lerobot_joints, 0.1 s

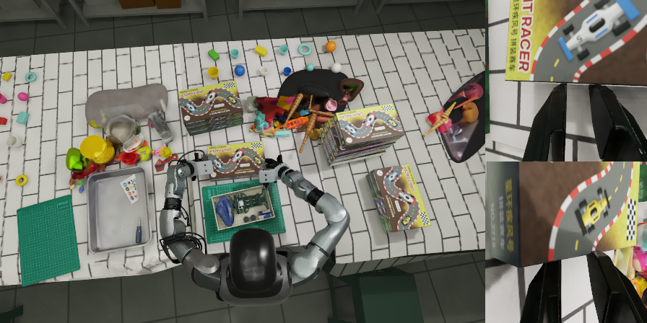R joints -92 -59 92 5 27 10 15, 395 -75 30, 58 47 -66, 73 5 68, 18. L joints -66 55 -34 33 -4 0 -65, 396 167 32, 41 -51 -76, -90 -10 -42, 17. Camera 73 41 1074, 30 -2 -95, -3 -100 1
{"right_j1.pos": -91.6, "right_j2.pos": -58.9, "right_j3.pos": 91.6, "right_j4.pos": 5.4, "right_j5.pos": 27.1, "right_j6.pos": 9.6, "right_j7.pos": 14.8, "right_grip.pos": 22, "left_j1.pos": -65.7, "left_j2.pos": 54.9, "left_j3.pos": -34.0, "left_j4.pos": 32.8, "left_j5.pos": -4.0, "left_j6.pos": 0.1, "left_j7.pos": -65.4, "left_grip.pos": 20}

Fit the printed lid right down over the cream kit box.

{"right_j1.pos": -92.8, "right_j2.pos": -58.0, "right_j3.pos": 90.9, "right_j4.pos": 3.3, "right_j5.pos": 28.2, "right_j6.pos": 10.9, "right_j7.pos": 15.8, "right_grip.pos": 21, "left_j1.pos": -66.0, "left_j2.pos": 53.9, "left_j3.pos": -34.1, "left_j4.pos": 29.9, "left_j5.pos": -4.5, "left_j6.pos": 2.6, "left_j7.pos": -65.9, "left_grip.pos": 21}
